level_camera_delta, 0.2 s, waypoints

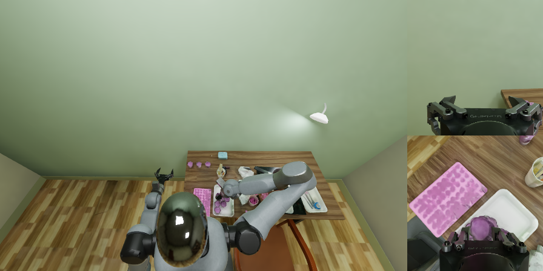R 79 1158 406, -18 97 19, 76 2 65, 41. L -327 1121 623, 8 29 95, 100 1 -9, 102. Camera 1289, -2 76 65, 100 3 0

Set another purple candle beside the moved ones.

R472501568502503498483
